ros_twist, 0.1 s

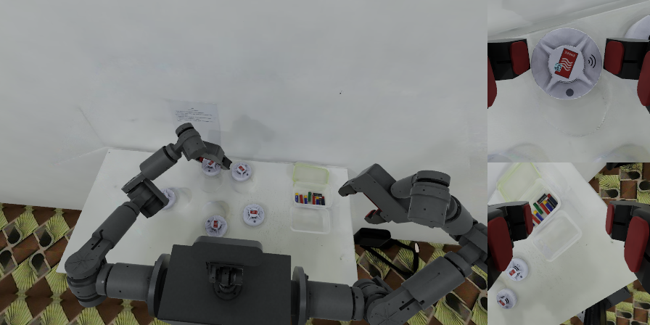R 346 -423 286, 30 0 -95, -65 -73 -21, 106. L 616 159 47, 32 -10 -94, -29 -96 0, 76. Camera -135 -40 1271, 53 4 -85, 9 -100 1

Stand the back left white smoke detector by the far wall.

right_twist: {linear: {x: 0.000, y: 0.000, z: 0.000}, angular: {x: 0.00, y: 0.00, z: 0.00}}
right_gripper: {position: 0.106}
left_twist: {linear: {x: -0.003, y: 0.004, z: -0.016}, angular: {x: 0.00, y: 0.00, z: 0.00}}
left_gripper: {position: 0.064}
